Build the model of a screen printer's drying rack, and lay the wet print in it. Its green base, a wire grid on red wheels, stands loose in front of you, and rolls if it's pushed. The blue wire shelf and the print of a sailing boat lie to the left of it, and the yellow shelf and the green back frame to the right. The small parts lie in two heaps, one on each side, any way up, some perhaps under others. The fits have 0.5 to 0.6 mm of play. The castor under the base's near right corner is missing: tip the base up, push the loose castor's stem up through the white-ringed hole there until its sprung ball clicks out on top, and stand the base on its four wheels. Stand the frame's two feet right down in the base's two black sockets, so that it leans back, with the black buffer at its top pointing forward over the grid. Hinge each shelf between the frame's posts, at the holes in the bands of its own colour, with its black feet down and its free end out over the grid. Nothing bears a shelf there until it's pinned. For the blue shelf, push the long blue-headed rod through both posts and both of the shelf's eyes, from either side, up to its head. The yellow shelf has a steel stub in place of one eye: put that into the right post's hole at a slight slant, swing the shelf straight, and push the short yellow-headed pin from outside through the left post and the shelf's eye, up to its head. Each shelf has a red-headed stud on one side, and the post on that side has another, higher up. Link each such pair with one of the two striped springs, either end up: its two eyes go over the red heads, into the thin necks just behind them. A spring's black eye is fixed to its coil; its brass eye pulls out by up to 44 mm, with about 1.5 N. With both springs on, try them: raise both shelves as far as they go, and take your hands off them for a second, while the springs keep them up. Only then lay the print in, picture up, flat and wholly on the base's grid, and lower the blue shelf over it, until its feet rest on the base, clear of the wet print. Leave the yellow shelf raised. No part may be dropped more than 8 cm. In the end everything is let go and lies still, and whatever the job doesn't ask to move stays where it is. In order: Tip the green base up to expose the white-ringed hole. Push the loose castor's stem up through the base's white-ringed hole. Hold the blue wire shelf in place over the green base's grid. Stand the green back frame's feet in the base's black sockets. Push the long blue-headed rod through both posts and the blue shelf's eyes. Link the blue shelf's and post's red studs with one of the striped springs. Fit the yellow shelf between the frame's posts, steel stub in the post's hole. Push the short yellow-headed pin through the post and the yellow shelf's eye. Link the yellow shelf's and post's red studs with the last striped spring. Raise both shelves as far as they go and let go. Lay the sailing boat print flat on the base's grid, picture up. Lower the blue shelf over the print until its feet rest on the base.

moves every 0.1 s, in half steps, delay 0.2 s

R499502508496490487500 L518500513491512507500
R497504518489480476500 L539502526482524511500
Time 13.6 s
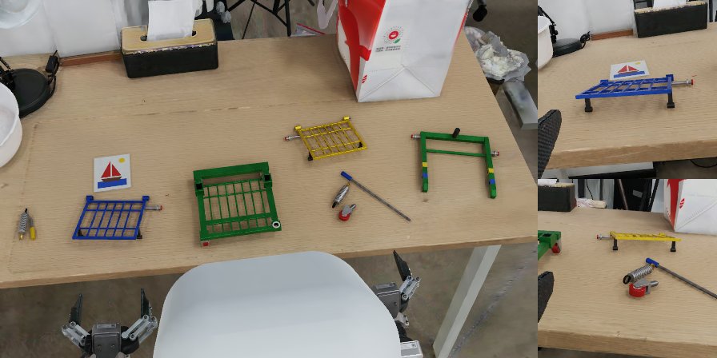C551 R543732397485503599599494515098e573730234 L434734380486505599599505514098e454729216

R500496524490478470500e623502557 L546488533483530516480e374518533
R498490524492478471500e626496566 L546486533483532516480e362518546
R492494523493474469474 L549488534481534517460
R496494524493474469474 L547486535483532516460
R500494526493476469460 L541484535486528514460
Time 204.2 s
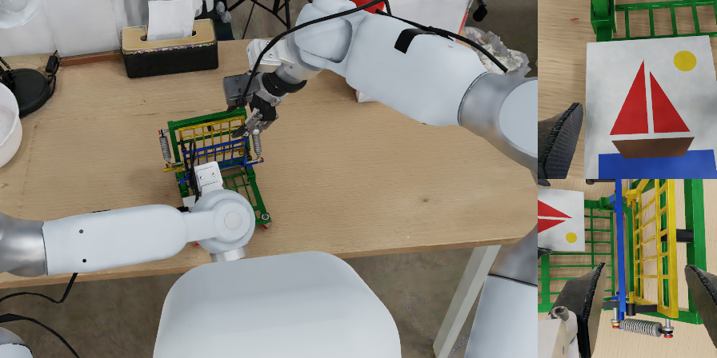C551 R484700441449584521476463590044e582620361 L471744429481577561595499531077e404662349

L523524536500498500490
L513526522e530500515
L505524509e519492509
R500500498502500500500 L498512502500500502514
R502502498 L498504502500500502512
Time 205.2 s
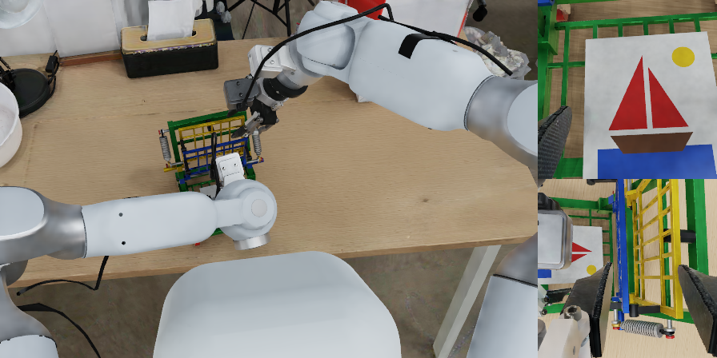C551 R484701440448583523477461589037e583620360 L478748437481576562595499531088e415661354

R503504492502500500492 L454462459
R505504497504502501494 L456474467
R505506497502502500491 L456478469
R505506497502500500493 L447480462e455470465
R505504497502502500495 L438480458e450466458
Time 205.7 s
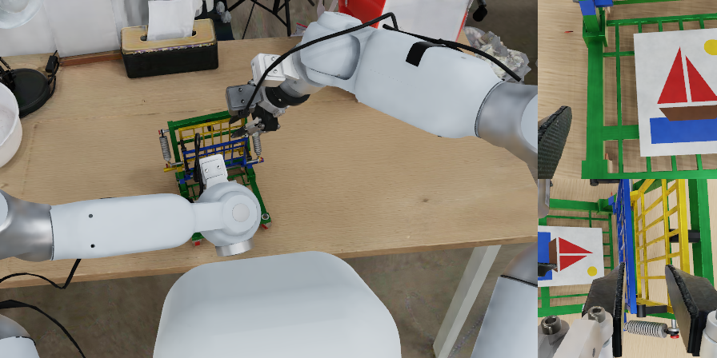C551 R484702439447581526479458589021e587620359 L471740428481576562595499531088e406653349

R505504497 L437478460
L440478458
L443480461
L463486476
L468490481
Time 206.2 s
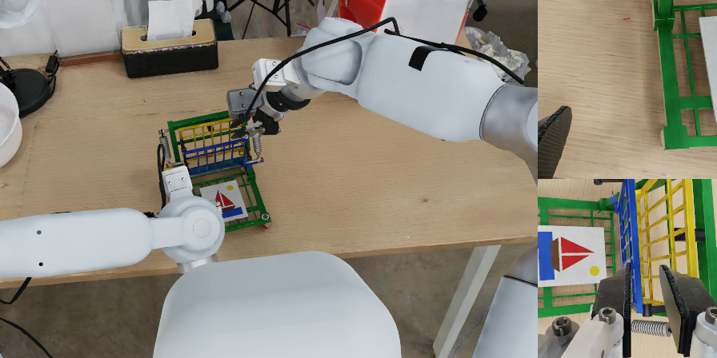C551 R485702438447581527480458588016e588620359 L458735418481576562595499531088e395647339

L470490481e482480475
L468490481e482478473
L474490486
L480492487
L483494489
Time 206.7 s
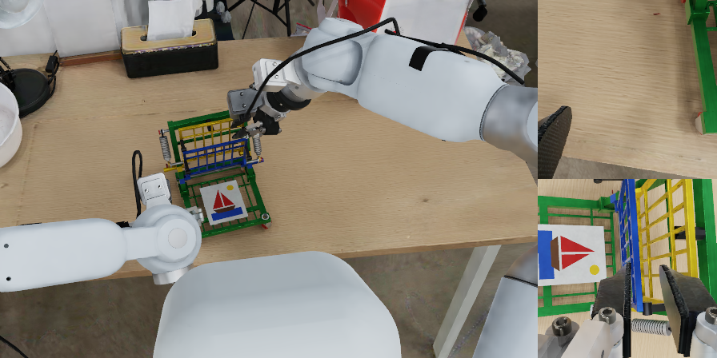C551 R485702438447581527480458588016e588620359 L451733413481576562595499531088e389644332

L485494492
L485496492
L485496492e496484487
L487496492e498482490
L490496497
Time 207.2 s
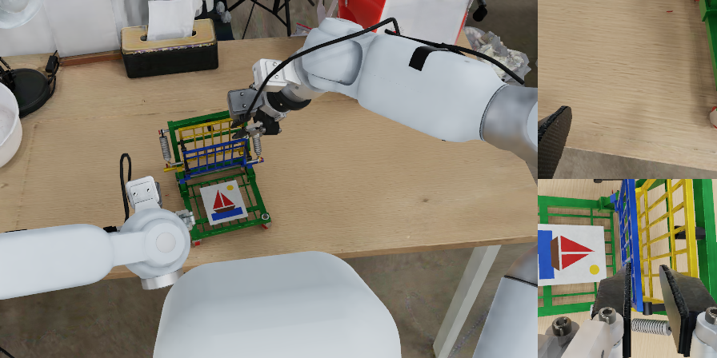C551 R485702438447581527480458588016e588620358 L448732410481576562595499531088e386643328

L494498499
hold
hold
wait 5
R497524510
R495550519
